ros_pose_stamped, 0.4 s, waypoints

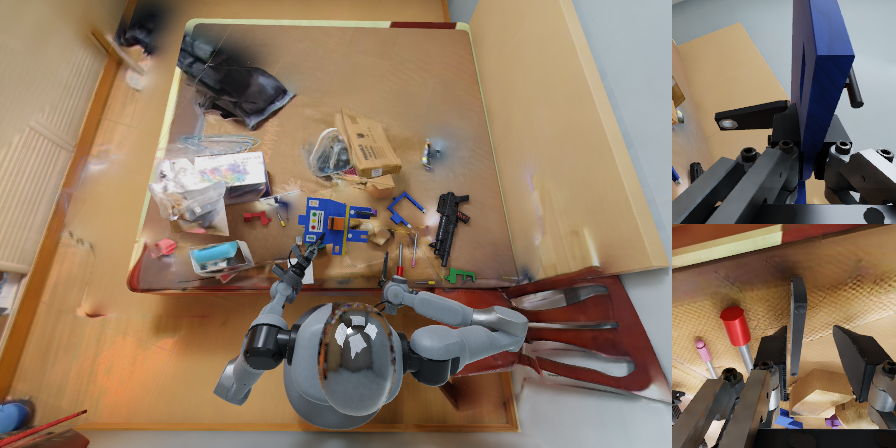R 258 -186 123, 29 -1 -96, 9 100 2, 33. L 388 108 362, 79 -52 34, -45 -11 88, 8. Camera 68 44 1454, 32 2 -95, 8 -100 1
right_pose: {position: {x: 0.2583, y: -0.1855, z: 0.1227}, orientation: {x: 0.048, y: 0.988, z: 0.001, w: 0.147}}
right_gripper: {position: 0.0334}
left_pose: {position: {x: 0.3876, y: 0.1076, z: 0.3621}, orientation: {x: 0.547, y: 0.179, z: 0.507, w: 0.641}}
left_gripper: {position: 0.0081}

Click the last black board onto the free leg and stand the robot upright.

right_pose: {position: {x: 0.2544, y: -0.1842, z: 0.1139}, orientation: {x: 0.054, y: 0.989, z: -0.015, w: 0.140}}
right_gripper: {position: 0.0340}
left_pose: {position: {x: 0.3847, y: 0.1135, z: 0.3648}, orientation: {x: 0.523, y: 0.245, z: 0.517, w: 0.631}}
left_gripper: {position: 0.0000}
